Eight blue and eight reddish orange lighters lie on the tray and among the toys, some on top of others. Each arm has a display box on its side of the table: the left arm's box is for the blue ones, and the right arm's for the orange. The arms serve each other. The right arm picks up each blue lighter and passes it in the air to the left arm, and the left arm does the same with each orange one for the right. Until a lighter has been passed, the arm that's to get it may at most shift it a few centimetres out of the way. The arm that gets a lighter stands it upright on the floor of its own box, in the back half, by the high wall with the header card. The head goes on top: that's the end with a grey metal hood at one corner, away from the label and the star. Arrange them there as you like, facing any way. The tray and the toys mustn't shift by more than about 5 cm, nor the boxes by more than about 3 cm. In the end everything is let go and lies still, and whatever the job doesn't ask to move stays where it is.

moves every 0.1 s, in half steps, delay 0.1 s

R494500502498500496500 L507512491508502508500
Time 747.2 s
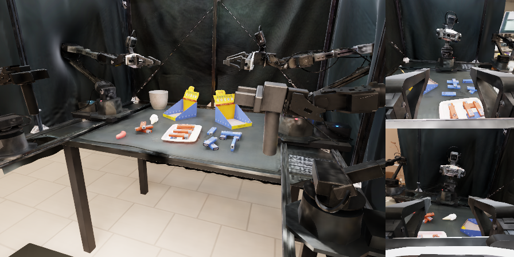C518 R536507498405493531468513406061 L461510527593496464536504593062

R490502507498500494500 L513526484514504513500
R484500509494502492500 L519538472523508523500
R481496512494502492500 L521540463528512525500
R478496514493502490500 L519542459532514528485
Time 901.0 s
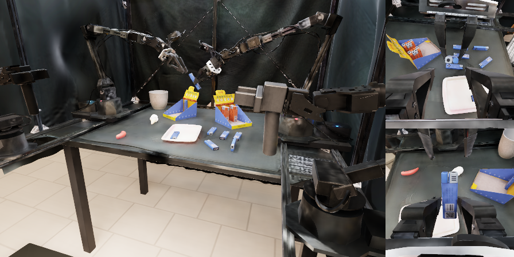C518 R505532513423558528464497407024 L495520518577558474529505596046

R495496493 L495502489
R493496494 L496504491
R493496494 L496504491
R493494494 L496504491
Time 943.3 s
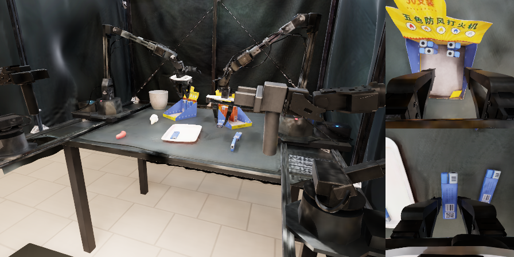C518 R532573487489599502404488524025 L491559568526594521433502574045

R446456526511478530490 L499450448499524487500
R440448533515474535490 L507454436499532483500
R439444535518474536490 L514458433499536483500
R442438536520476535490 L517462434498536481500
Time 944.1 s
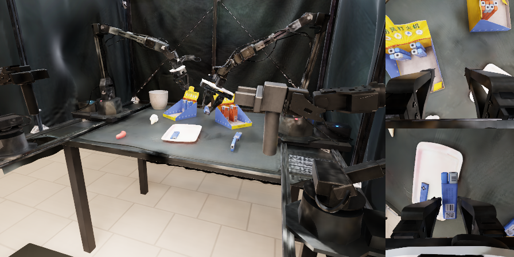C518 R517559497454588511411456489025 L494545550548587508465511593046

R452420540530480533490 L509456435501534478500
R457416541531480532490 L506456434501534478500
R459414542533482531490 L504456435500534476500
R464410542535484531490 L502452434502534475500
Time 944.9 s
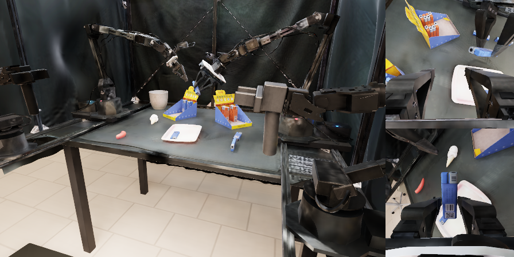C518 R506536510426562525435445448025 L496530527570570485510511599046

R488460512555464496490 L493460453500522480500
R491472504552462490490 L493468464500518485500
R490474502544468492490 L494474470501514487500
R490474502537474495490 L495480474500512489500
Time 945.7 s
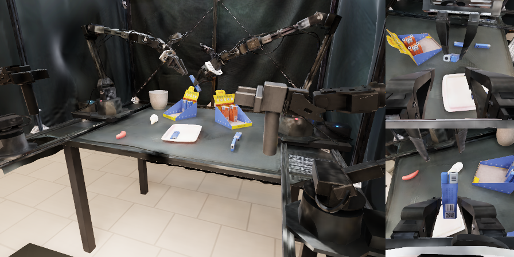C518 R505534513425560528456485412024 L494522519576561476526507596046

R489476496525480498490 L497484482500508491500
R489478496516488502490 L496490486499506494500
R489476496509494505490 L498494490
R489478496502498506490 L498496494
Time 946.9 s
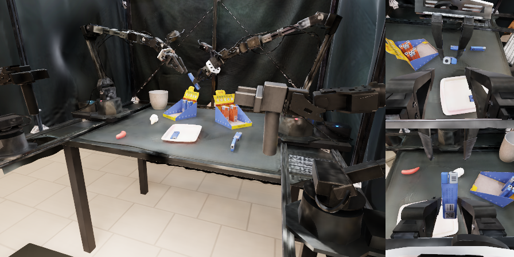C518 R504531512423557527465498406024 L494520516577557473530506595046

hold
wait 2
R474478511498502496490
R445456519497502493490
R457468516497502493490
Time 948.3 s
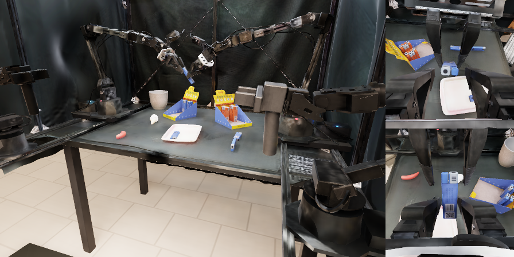C518 R497526514425560527465499406024 L494520516577557473530506595046

hold
hold
L500500500500500500460
L500500500500500500460
L500500500500500500468
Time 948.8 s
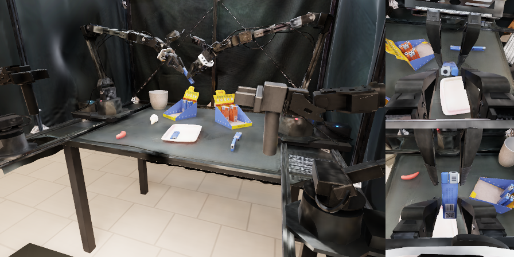C518 R497526514425561527465499406024 L494520516577557473530506595028

L500500500500500500477
L500500500500500500477
L500500500500500500477
R501500502500500500523
R501500502500500500523
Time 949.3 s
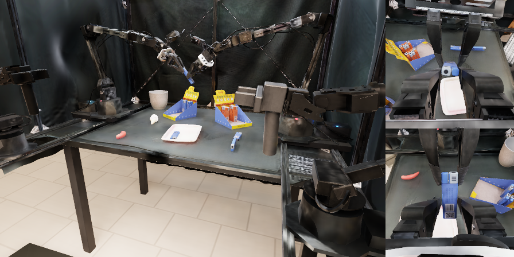C518 R497526514425561527465499406027 L494520516577557473530506595024

R500500500500500500518
hold
hold
hold
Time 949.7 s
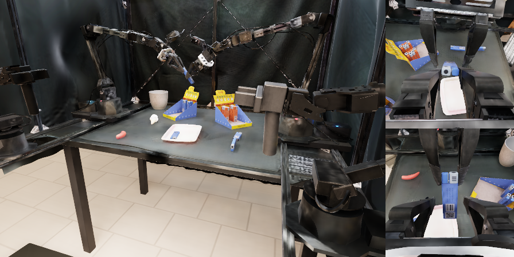C518 R497526514425561527465498406045 L494520516577557473530506595024

hold
R520488491497500499500 L487490506
R540476483 L476482510
R552496473485508496500 L468482527498494505490
R550522465473516492500 L467492538498490512490
R541548463467520488500 L483516551498482516490
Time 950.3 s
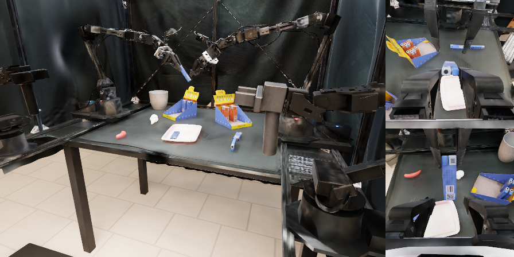C518 R504525511428564526460491409045 L489518518576559473529506596024

R533558462466520486500 L500534561497474519490
R532562462468520486500 L508544564498472520490
R532562464468522486500 L511552565501472522490
R534562463469522483500 L508552564501474522490
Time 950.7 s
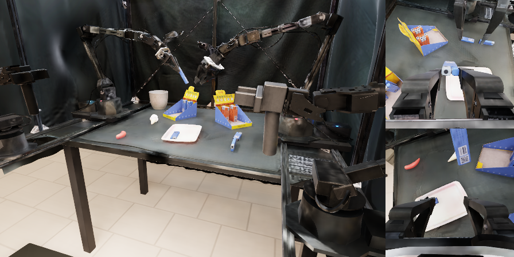C518 R509533506435573521448478418045 L488522526573566481516510598024

R537564464469524483500 L508550564499472522490
R540564465471526482500 L504548566498472520490
R541562465471526482500 L504546564498472520490
R543562464472526480500 L502544565500472520490
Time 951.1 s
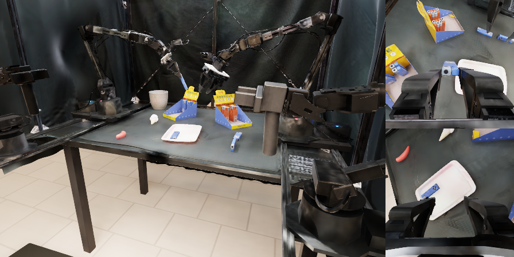C518 R516544500446583516431468435045 L488531537566575492497512599024

R546560465473526479500 L501544563500472520490
R546558465476528480500 L499538564499470518490
R548558466475528478500 L497536564499470518490
R551554467477528477500 L495532563498470516490
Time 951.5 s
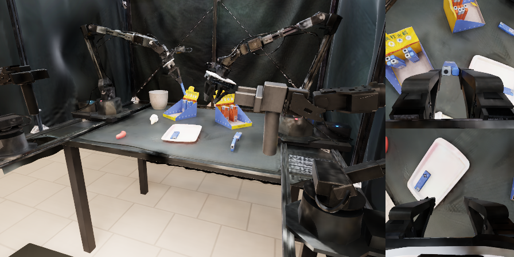C518 R522551495456589512419466452045 L487538546558582501482512598024

R554554468479530476500 L495532563498470516490
R556550467481532476500 L493530564500470515490
R557550466483530475500 L490530563500470515490
R559548470485530476500 L489528561500470515490
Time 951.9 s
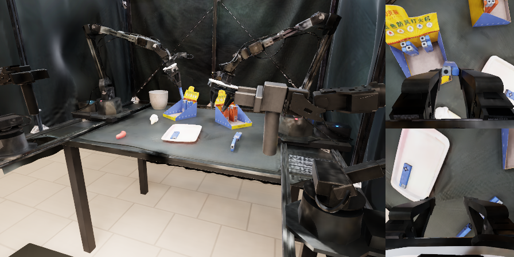C518 R531560489471595506406473477045 L484544556547588510463510592024

R560546472485532476500 L488528562500470515490
R562544473486532473500 L485526561500470515490
R562542473488532472500 L485524561499470513490
R564540472491534474500 L490536563499470513490
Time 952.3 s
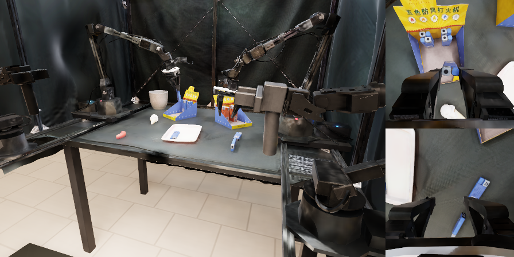C518 R540566485485599503401485501045 L481550565536592516447506585024

R563538475491532475500 L497542564501472513490
R545528483494520481500 L504528549501480508490
R533530490496518486500 L510528537502488504490
R526532491499520487500 L516530532501490502490
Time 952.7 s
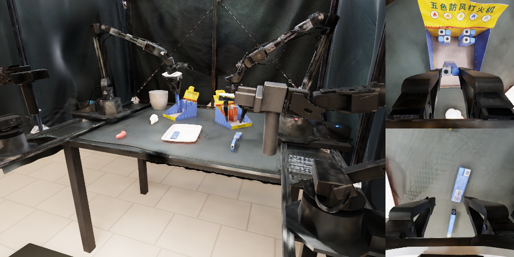C518 R547570482494600501402494516045 L480556572529594520438503578024

R526532491499518487500 L518532531501492502490
R525530491498514490500 L515528530501492502490
R520520496499508492500 L514514522502494499490
R516520497499508494500 L512512519
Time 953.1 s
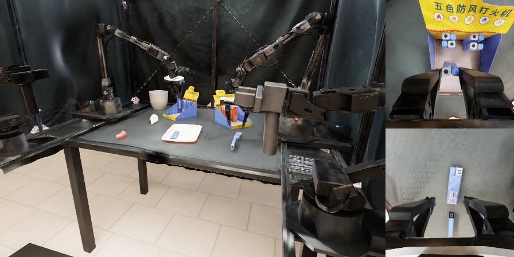C518 R549574481498600500404498527045 L482562576526594521435501576024

R514522498499510494500 L514510518
R514522498499510494500 L512510519
R512520497500508496500 L512510519
R514522498500508496500 L512510519
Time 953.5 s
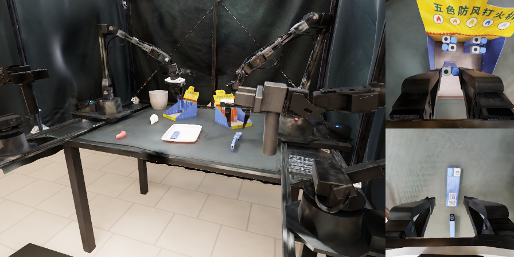C518 R549576481498600500405498533045 L483564576526594521435501576024

R514522498500508496500 L512510519
R514518498499506494500 L512506519
R514512496499502494500 L509502516
R514510496 L506498515
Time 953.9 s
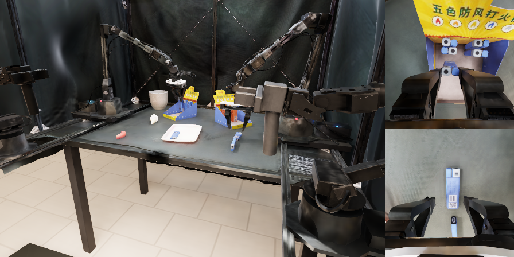C518 R549579481499600500407499537045 L484566577526594521435501576024

R512508497 L506496513
R513506499 L505496511
R514506496 L505496511
R512506497 L504498509
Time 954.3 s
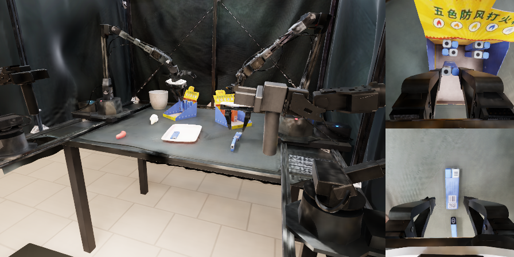C518 R550579481499600500407499537045 L484566578527594521435502576024

R508504499 L502498506
R504502500
hold
hold
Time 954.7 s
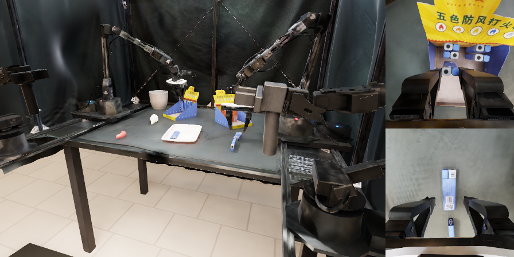C518 R551579481501600500407500537045 L484566579527594522434502575024

hold
R500510500 L503512501
R500518500 L505520502
R498522501 L506524504
R498514501 L502518504
R499512503 L499514503
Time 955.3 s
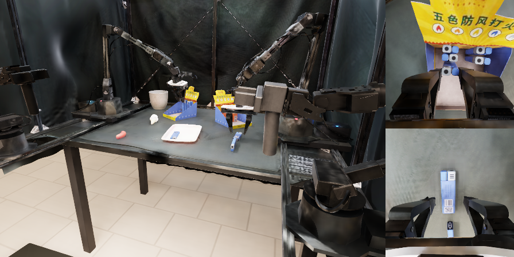C518 R551582481501600500407501537045 L486568579527594522434502575024

R498512501 L499512503
R498516501 L499512503
R496516502 L500512504
R496514502 L500510504
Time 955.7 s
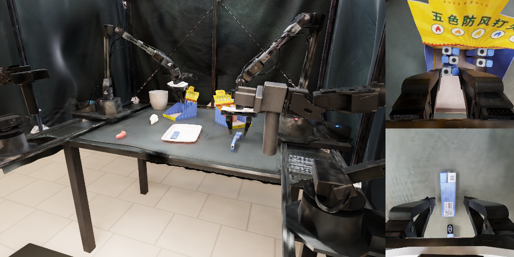C518 R551585481501600500407501537045 L486570580527594522434501575024

R499510503 L499508503
R501504502 L498504501
hold
hold
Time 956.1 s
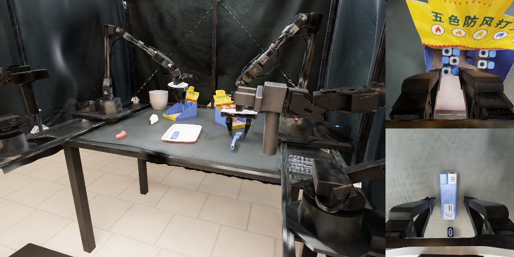C518 R551586481501600500407501537045 L486571580527594522434502575024

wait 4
L496502500
R498498501501502502460 L496502500498500501514
R498498501501502502460 L497502499498500501513
R500500500500500500468 L499502498500500500510
R500500500500500500476
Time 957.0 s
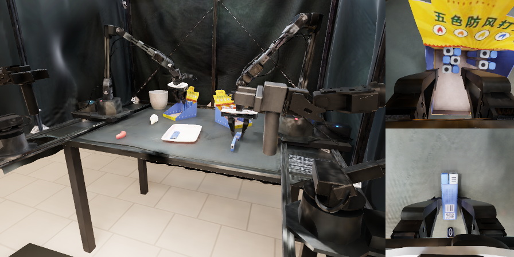C518 R551586481501600500407501537024 L486571580527594521434502575034

R500500500500500500476
R500500500500500500476
R498476501 L498484496
R497452503 L497468493
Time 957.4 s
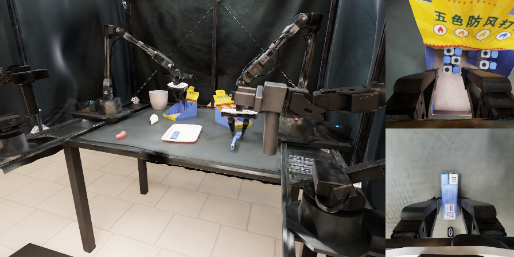C518 R551586481501600500407501537024 L486571580527594522434502575035

R477432508502492510490 L491448489
R459424516503486518490 L488432483
R442436521505478526490 L483422470498504496512
R432452525506476530490 L480418463500504496512
